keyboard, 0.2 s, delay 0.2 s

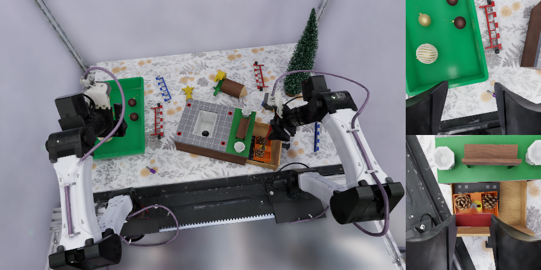R 222 692 368, -67 72 15, 28 6 96, 42. L -302 631 369, 6 66 75, 100 -1 -7, 63. Camera 881, -2 89 46, 100 2 0

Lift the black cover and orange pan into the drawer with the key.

R> a1 x42
